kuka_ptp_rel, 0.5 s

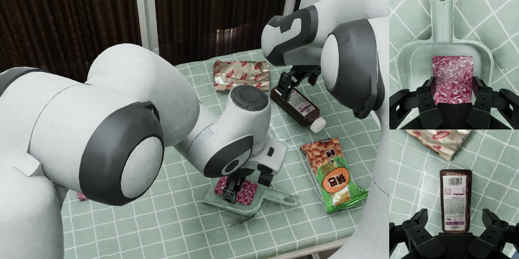R joints -10 27 0 -115 0 142 -81, 596 -353 81, 0 0 -100, 44 -90 0, 85. L joints -28 28 -17 -127 18 152 20, 377 -144 30, 0 0 -100, -83 56 0, 55. Camera -145 49 1019, 58 -10 -81, -18 -98 0

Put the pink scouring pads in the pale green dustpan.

R: GRIP(85.0)
L: PTP_REL {A1 -0.10, A2 0.02, A3 0.04, A4 0.05, A5 -0.04, A6 0.00, A7 -0.02}
L: GRIP(44.2)
